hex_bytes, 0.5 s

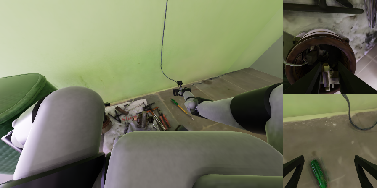R 401 596 627, 13 67 73, 98 -22 3, 89. L -329 628 324, 22 95 -22, 81 -31 -50, 28. Base. Camera 750, 0 71 70, 100 0 0

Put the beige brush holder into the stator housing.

8008008008008008000268077D98C4805805801C69800800800
